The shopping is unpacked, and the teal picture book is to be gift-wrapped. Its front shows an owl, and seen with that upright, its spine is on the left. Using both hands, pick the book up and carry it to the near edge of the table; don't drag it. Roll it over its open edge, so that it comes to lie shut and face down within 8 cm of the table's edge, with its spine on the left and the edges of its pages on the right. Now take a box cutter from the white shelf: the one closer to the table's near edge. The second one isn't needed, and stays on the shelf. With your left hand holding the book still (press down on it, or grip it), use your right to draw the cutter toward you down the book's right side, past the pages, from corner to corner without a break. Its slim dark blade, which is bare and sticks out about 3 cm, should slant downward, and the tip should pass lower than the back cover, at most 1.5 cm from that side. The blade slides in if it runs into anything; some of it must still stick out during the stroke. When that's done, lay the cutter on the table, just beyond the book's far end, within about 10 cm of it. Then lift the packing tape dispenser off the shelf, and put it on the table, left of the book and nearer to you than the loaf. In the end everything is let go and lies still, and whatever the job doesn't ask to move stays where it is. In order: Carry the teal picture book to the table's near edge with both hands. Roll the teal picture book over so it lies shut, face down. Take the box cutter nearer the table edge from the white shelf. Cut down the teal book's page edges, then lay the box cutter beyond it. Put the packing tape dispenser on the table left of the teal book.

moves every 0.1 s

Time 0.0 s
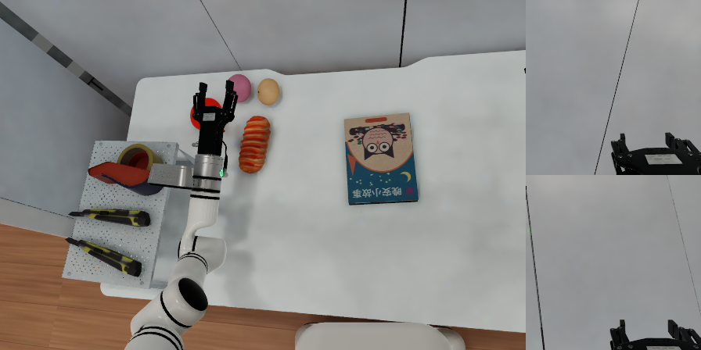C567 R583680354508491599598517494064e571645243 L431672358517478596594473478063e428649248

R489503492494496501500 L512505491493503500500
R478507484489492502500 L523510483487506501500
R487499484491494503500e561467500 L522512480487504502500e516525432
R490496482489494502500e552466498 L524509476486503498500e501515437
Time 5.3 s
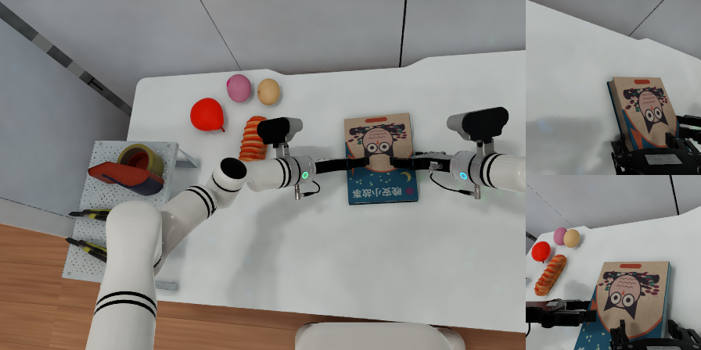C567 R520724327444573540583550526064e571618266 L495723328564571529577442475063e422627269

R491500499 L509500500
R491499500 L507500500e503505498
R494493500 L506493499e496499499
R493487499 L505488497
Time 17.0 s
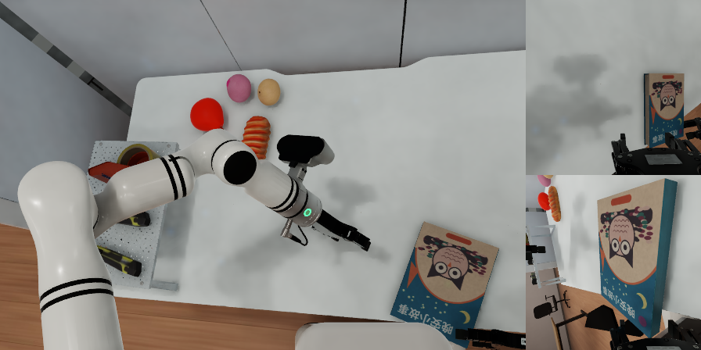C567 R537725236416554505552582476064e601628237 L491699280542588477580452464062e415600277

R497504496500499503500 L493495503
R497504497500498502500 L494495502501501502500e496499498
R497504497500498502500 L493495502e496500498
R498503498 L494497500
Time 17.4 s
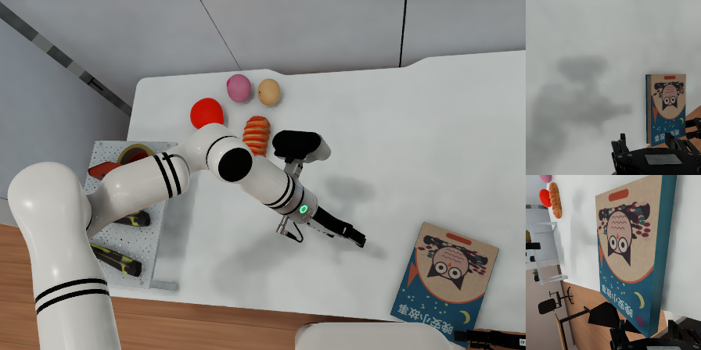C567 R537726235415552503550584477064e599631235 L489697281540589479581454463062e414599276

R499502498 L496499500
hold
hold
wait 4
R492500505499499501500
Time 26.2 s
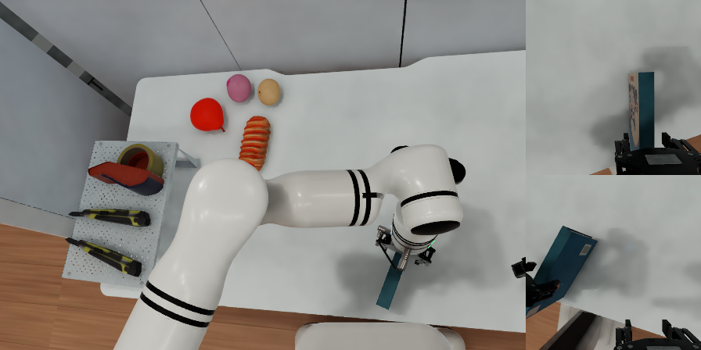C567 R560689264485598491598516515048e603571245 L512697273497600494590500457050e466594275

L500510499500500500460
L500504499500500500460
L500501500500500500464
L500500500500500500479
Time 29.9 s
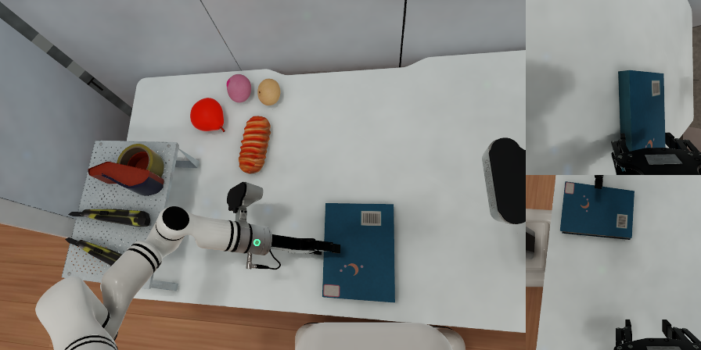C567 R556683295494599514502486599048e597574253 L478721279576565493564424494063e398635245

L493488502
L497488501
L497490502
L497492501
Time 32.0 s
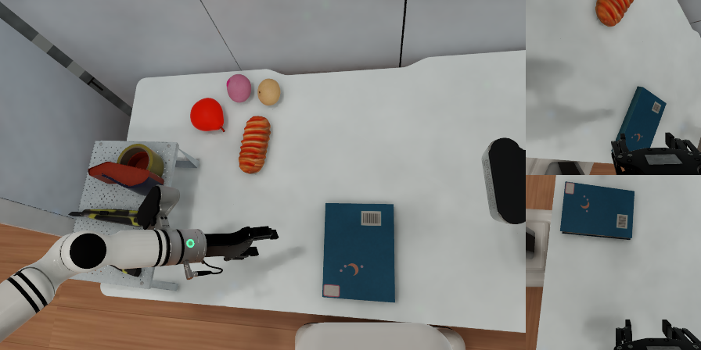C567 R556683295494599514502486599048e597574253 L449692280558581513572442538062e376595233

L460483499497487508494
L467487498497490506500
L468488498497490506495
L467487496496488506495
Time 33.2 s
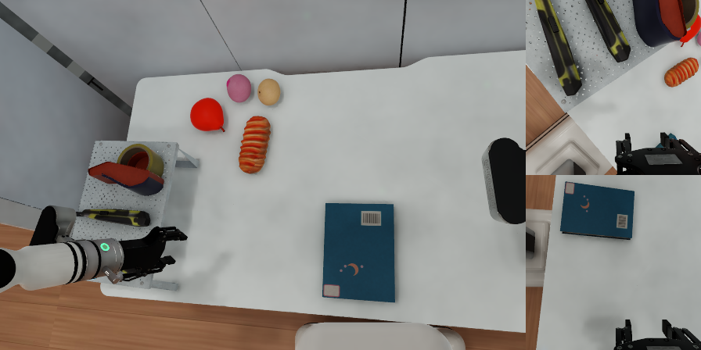C567 R556683295494599514502486599048e597574253 L411679277528594520556467576049e382563222

L465494497496488507500
L470496498497490506500
L472497499497490505500
L471497499496489505500
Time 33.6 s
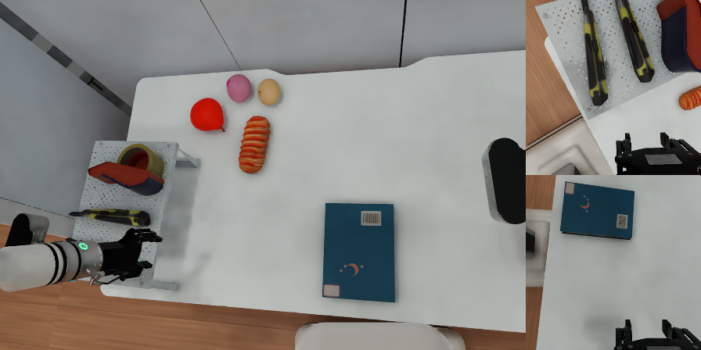C567 R556683295494599514502486599048e597574253 L399677276517597519544475586049e385559222

L472497500497491506500
L485498501499496504500
L488498500499497503500
L486498500498495503500
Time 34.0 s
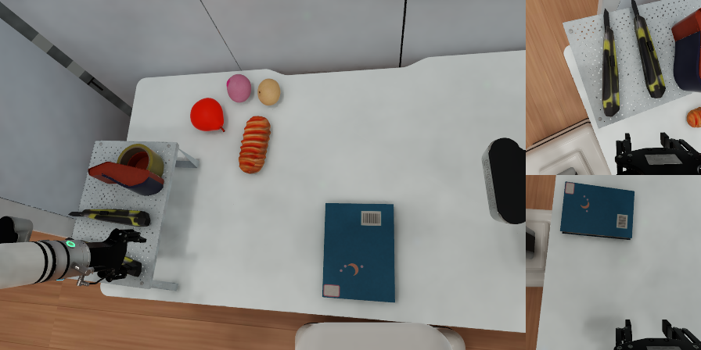C567 R556683295494599514502486599048e597574253 L392677275511598517538480590049e385558223

L485499500498495503500
L489499501499497502500
L491499500499498502500
L492499500499498502500
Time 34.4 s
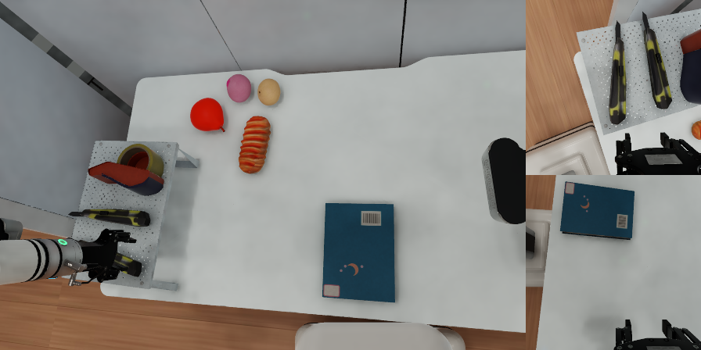C567 R556683295494599514502486599048e597574253 L387676275507599515534483593049e386558223

L492499500500498501500
L492499500500497501500
L492500500499497502500
L495500501
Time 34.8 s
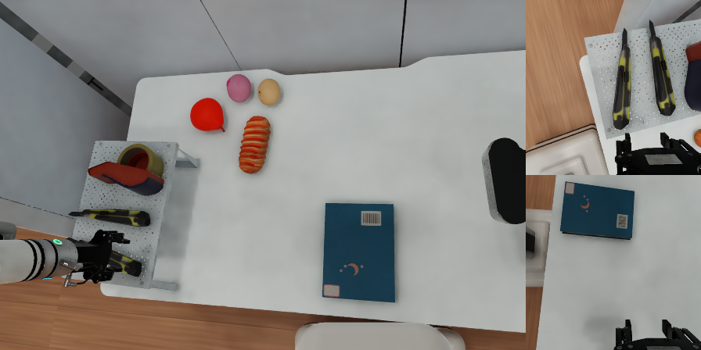C567 R556683295494599514502486599048e597574253 L385676275504599515531485594049e386558224

L499499502
hold
hold
L486505502500501499500
L472511505499502498500
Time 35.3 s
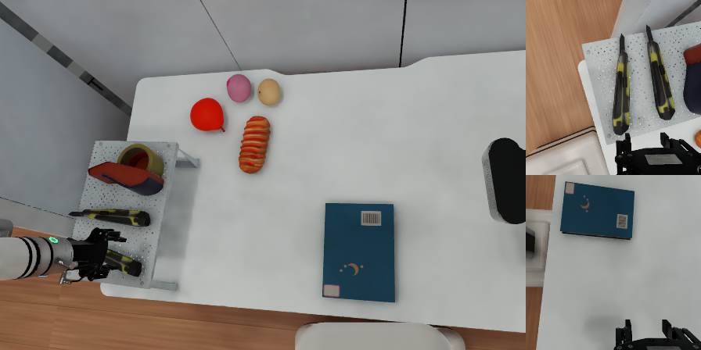C567 R556683295494599514502486599048e597574253 L380677276505599515533485593049e384561224

L468515504499501496500
L471516505499502496500
L471517505499502496500
L472517506499503496500
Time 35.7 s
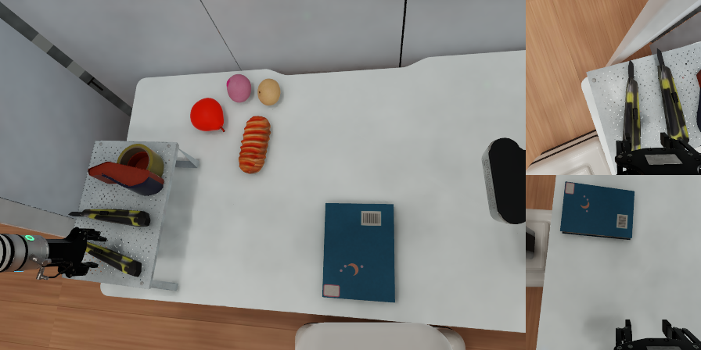C567 R556683295494599514502486599048e597574253 L366683278509599513536485592049e378573226

L476520507499501496500
L478523508499501497500
L482524507
L492515505
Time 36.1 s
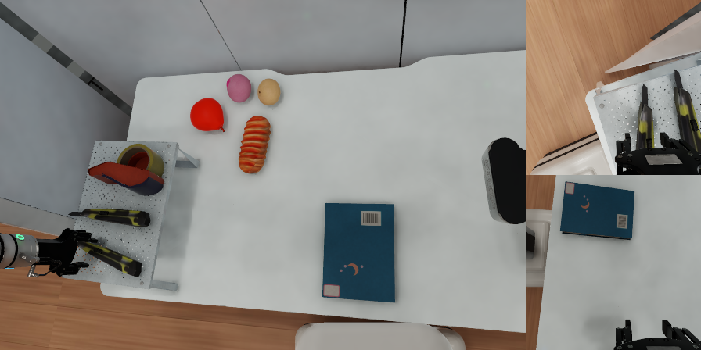C567 R556683295494599514502486599048e597574253 L357690278512599510537486592049e376587231

L500510507
L500500500500500500500
L500500500
L496497501
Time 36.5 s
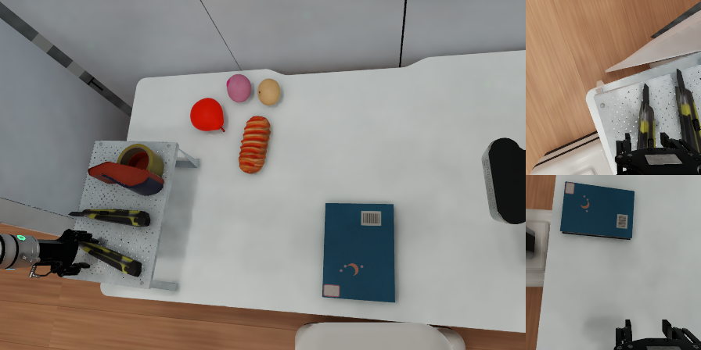C567 R556683295494599514502486599048e597574253 L356691278512599510537486592049e376587231

L497501501
L502500502
L501500502
L501500502
L506503504503500504500
L511505506506500507500
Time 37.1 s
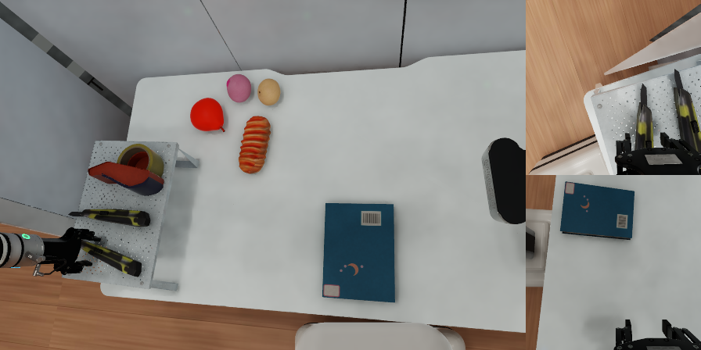C567 R556683295494599514502486599048e597574253 L358692280509599513537484592049e376586230

L506504502504501506500
L496504498502500505500
L497503499501500502460
L498502497499500501460
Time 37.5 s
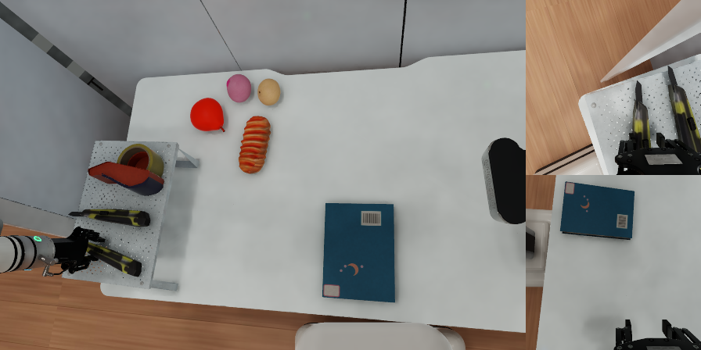C567 R556683295494599514502486599048e597574253 L359693281504599516538483591031e376582227

L498501498499500500464
L499500499500500500476
L499501498500499500476
L500501498500499500476
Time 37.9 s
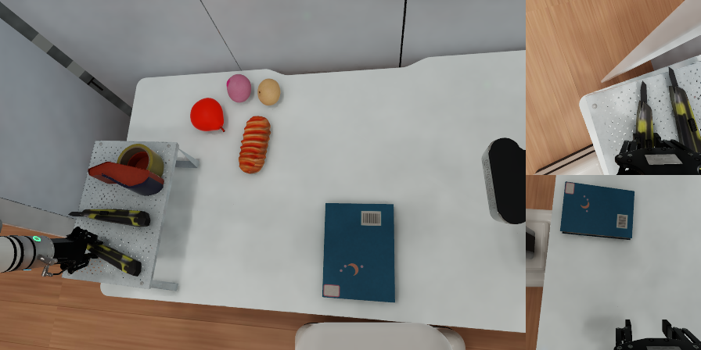C567 R556683295494599514502486599048e597574253 L358693281504599517538483591025e376581227

L510483494
L520466490
L510472494
L498489497
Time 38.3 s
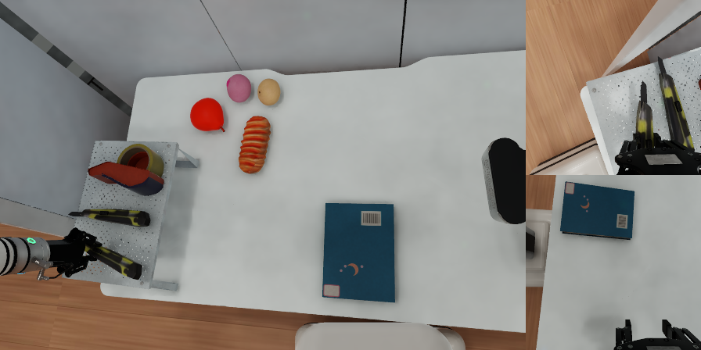C567 R556683295494599514502486599048e597574253 L364685278504599516538483591025e378573224

L498499499
hold
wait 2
L515499500499500499490
L530498500499499498490
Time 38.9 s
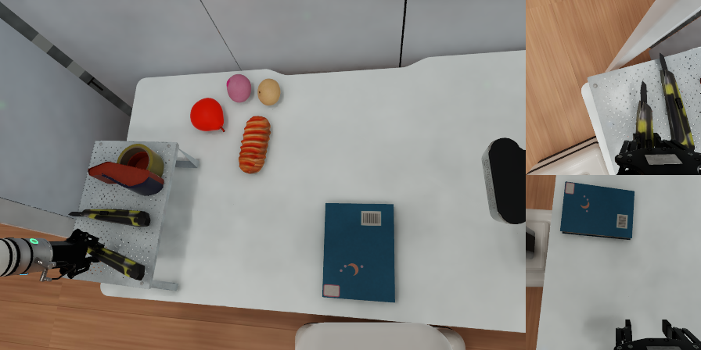C567 R556683295494599514502486599048e597574253 L368685278505599515536484592025e379572225

L537497502
L522497502
L522498502500500499490
L529498501499499498490
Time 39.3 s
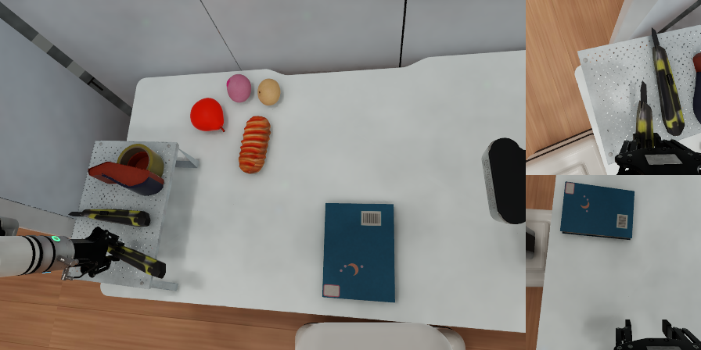C567 R556683295494599514502486599048e597574253 L379684278507599515534484593025e380568225

L538498501499500498490
L523497503
L523498504500501499490
L530499503500499498490
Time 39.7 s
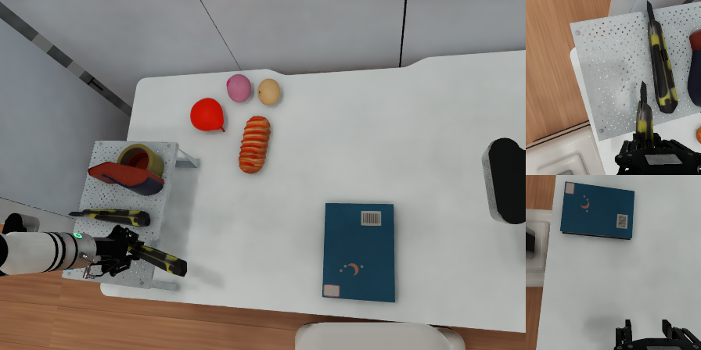C567 R556683295494599514502486599048e597574253 L391684278509599513532484594025e381566227

L539499503500500497490
L523499504
L524500505500501499490
L531501505499499498490
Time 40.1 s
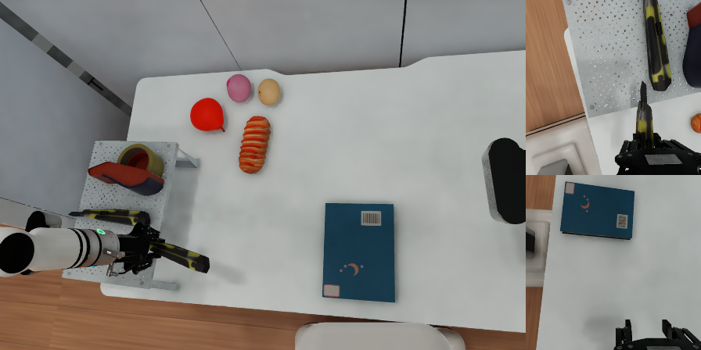C567 R556683295494599514502486599048e597574253 L402684279511599513529485595025e382566230

L540501505499501496490
L526501504
L526502504500501498490
L531503505499499498490
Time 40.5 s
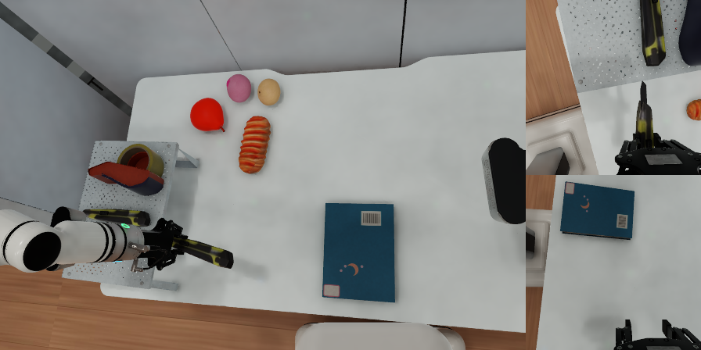C567 R556683295494599514502486599048e597574253 L413685280515598512526485595025e382568234

L540503506499500496490
L526502505e498512510
L526502504500501497490e499514511
L530505504499498497490
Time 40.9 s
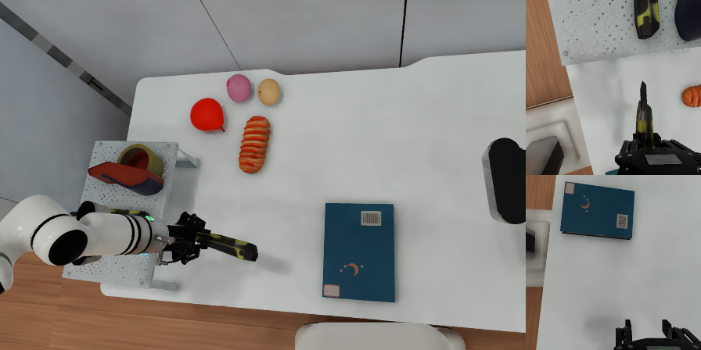C567 R556683295494599514502486599048e597574253 L425686282519598511523485596025e382573240

L539506506499499496490
L527503505
L527503505499501497490
L530505506498499497490
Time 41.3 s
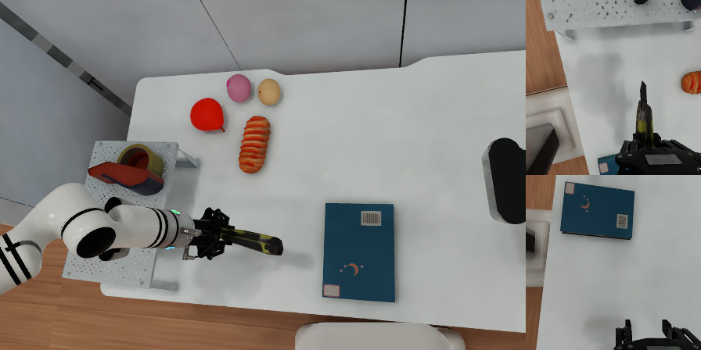C567 R556683295494599514502486599048e597574253 L436688284522597510520486597025e383578247

L538506509499499496490
L526504505
L526504505499500497490
L531505507499499496490
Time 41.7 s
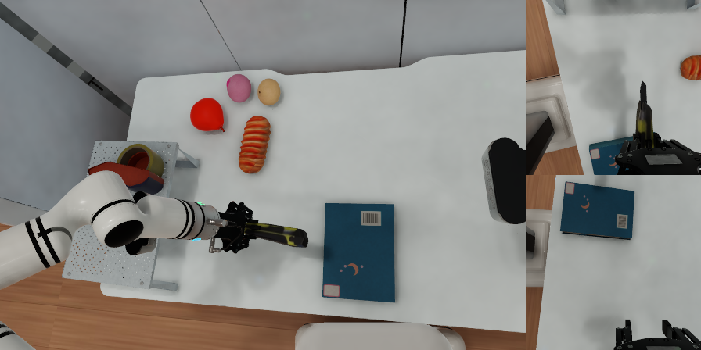C567 R556683295494599514502486599048e597574253 L448690287526596509517486598025e386584254

L539506508499499495490
L526504505e508517513
L525504505499500498490e509518513
L530506506499498497490
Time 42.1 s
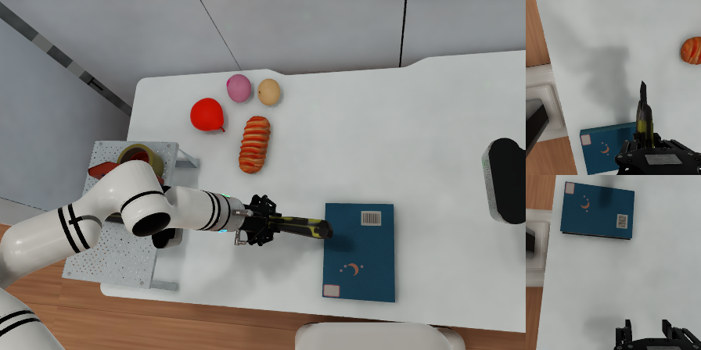C567 R556683295494599514502486599048e597574253 L459692289530595508514487598025e390591260

L539506507499498495490
L526503505499500497490
L526503504499500498490
L532505505499498497490
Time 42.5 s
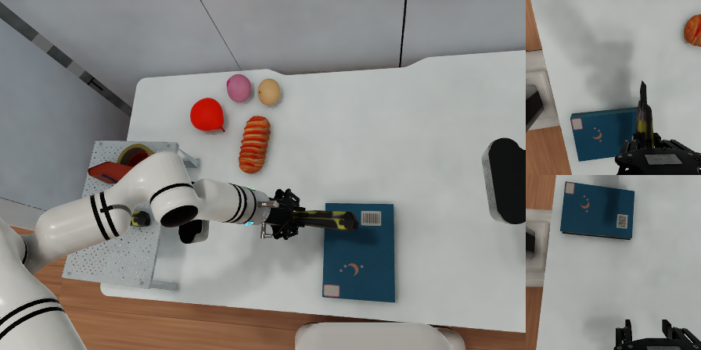C567 R556683295494599514502486599048e597574253 L470694292534594507510488599025e396596266

L540505506499499496490
L526503504
L526503503500500498490e514515508
L531505504499499497490e518518509
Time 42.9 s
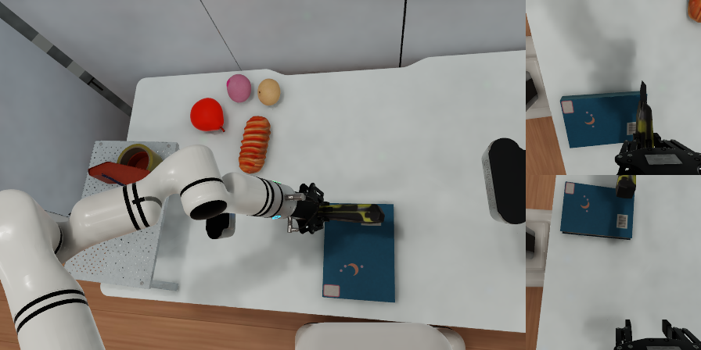C567 R556683295494599514502486599048e597574253 L482696294537593507508489599025e403602270

L539505503499499496490
L526502502
L527502502500500498490
L532504505499499498490
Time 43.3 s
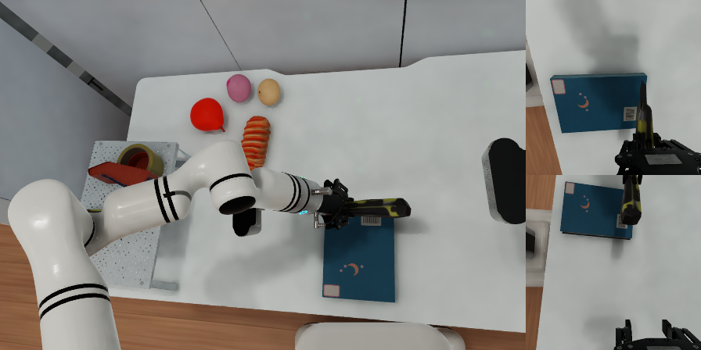C567 R556683295494599514502486599048e597574253 L493697295540591507505490599025e411606274

L540503503499499497490
L527501501
L527502500500501498490e519512503
L531503503499499498490e524514503
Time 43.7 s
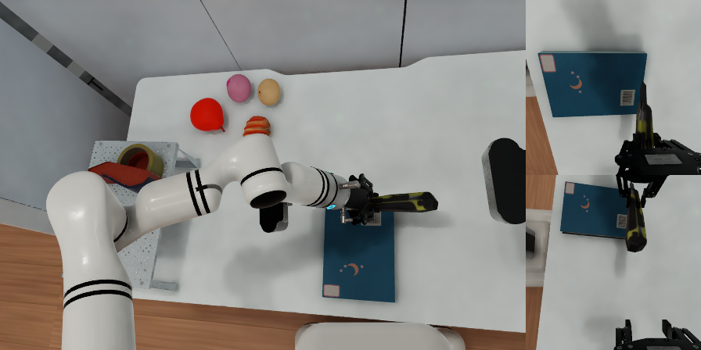C567 R556683295494599514502486599048e597574253 L505698297543590507503491600025e420610276

L537503500
L527502500
L523501500500500498490
L521501501
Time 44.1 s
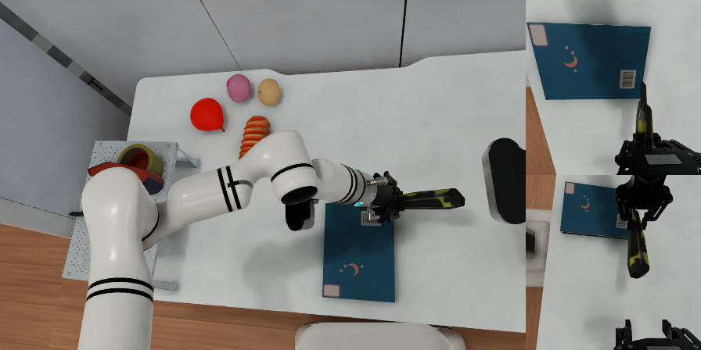C567 R556683295494599514502486599048e597574253 L515700297544589506502492600025e428613278

L520501500
L517500500
L514500500
L511499501500500499490
